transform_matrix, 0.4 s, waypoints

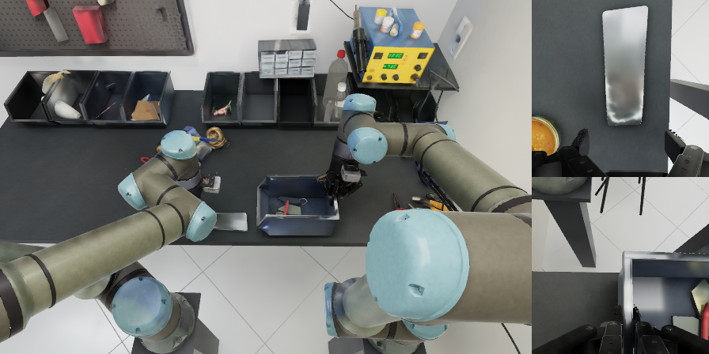R 321 -167 129, -33 8 -94, 1 100 9, 10. L 313 259 89, 1 7 -100, -100 2 -1, 80. Camera -149 26 928, 57 1 -82, 1 -100 -1
right matrix: -0.943 0.012 -0.333 0.321 -0.018 0.996 0.084 -0.167 0.333 0.085 -0.939 0.129; gripper: 0.010
left matrix: -0.020 -1.000 0.014 0.313 -0.997 0.021 0.069 0.259 -0.070 -0.012 -0.997 0.089; gripper: 0.080

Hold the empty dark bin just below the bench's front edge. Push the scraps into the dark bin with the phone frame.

right matrix: -0.944 0.010 -0.331 0.333 -0.019 0.996 0.084 -0.169 0.330 0.086 -0.940 0.126; gripper: 0.000
left matrix: -0.020 -1.000 0.013 0.314 -0.997 0.021 0.070 0.259 -0.070 -0.011 -0.997 0.089
